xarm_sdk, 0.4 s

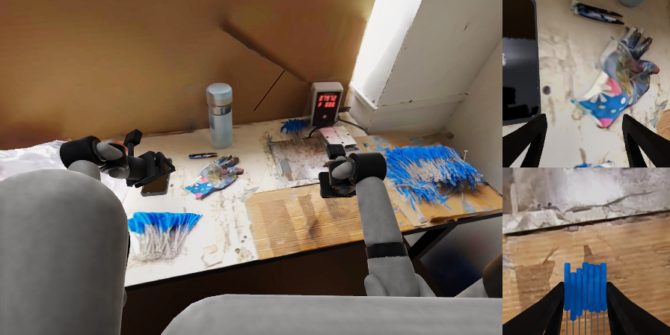R 537 -165 56, 49 3 -87, 5 -100 0, 35. L 559 322 99, 55 -39 -74, 4 -87 49, 62. Base. Camera 66 57 629, 70 1 -72, 1 -100 0
right.set_servo_cartesian([536.6, -164.6, 56.1, -179.9, -29.2, 2.9])
right.set_gripper_position(332)
left.set_servo_cartesian([559.3, 322.3, 99.2, 146.2, -27.7, 20.0])
left.set_gripper_position(589)
base.move(0.0, 0.0, 0.0)

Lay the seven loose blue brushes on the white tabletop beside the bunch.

right.set_servo_cartesian([532.5, -113.1, 59.3, -179.3, -29.6, 6.7])
right.set_gripper_position(292)
left.set_servo_cartesian([559.2, 322.3, 99.2, 146.0, -27.7, 19.9])
left.set_gripper_position(585)
base.move(-0.2, 0.2, 0.0)
